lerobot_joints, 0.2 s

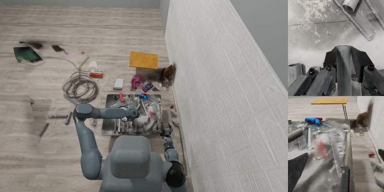R joints -102 70 30 127 15 -12 2, 409 -211 119, 94 14 -32, 15 -99 -1, 101. L joints -29 -64 88 -98 -149 6 -58, 507 52 55, 35 0 -94, -3 -100 -1, 21. Camera -81 -47 1403, 51 1 -86, 3 -100 1
{"right_j1.pos": -102.4, "right_j2.pos": 70.3, "right_j3.pos": 29.9, "right_j4.pos": 127.0, "right_j5.pos": 15.5, "right_j6.pos": -12.5, "right_j7.pos": 2.4, "right_grip.pos": 100, "left_j1.pos": -28.7, "left_j2.pos": -63.8, "left_j3.pos": 88.4, "left_j4.pos": -98.4, "left_j5.pos": -149.5, "left_j6.pos": 5.7, "left_j7.pos": -58.2, "left_grip.pos": 21}

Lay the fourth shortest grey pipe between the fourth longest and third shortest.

{"right_j1.pos": -102.4, "right_j2.pos": 70.3, "right_j3.pos": 29.9, "right_j4.pos": 127.0, "right_j5.pos": 15.5, "right_j6.pos": -12.5, "right_j7.pos": 2.4, "right_grip.pos": 100, "left_j1.pos": -25.4, "left_j2.pos": -59.7, "left_j3.pos": 87.0, "left_j4.pos": -105.9, "left_j5.pos": -148.1, "left_j6.pos": -1.3, "left_j7.pos": -62.6, "left_grip.pos": 9}
